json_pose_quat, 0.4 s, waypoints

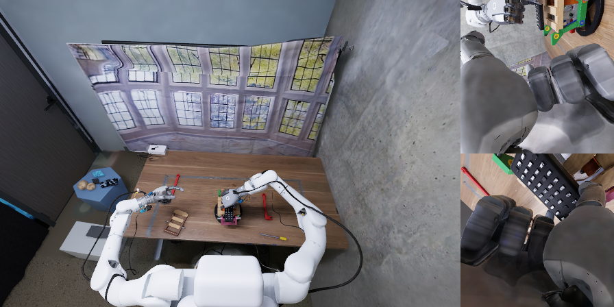R 443 8 185, 30 1 -95, 6 -100 1, 50, tips -58 -139 234, -55 -200 234, -23 -147 130, -4 -151 127, 16 -156 123. L 452 301 281, -34 -94 -3, 79 -27 -56, 75, tips -78 124 224, -79 213 224, -30 149 127, -9 149 125, 11 154 120. Camera -87 5 1293, 65 0 -76, 2 -100 1
{"right": {"position": [0.443, 0.008, 0.185], "rotation": [0.000, 0.988, 0.028, 0.151], "gripper": 0.050, "thumb": [-0.058, -0.139, 0.234], "index": [-0.055, -0.200, 0.234], "middle": [-0.023, -0.147, 0.130], "ring": [-0.004, -0.151, 0.127], "little": [0.016, -0.156, 0.123]}, "left": {"position": [0.452, 0.301, 0.281], "rotation": [0.219, 0.440, 0.565, -0.663], "gripper": 0.075, "thumb": [-0.078, 0.124, 0.224], "index": [-0.079, 0.213, 0.224], "middle": [-0.030, 0.149, 0.127], "ring": [-0.009, 0.149, 0.125], "little": [0.011, 0.154, 0.120]}}

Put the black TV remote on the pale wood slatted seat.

{"right": {"position": [0.442, 0.009, 0.183], "rotation": [-0.002, 0.988, 0.026, 0.150], "gripper": 0.003, "index": [-0.055, -0.201, 0.234]}, "left": {"rotation": [0.220, 0.438, 0.565, -0.664], "gripper": 0.078, "index": [-0.078, 0.213, 0.224]}}
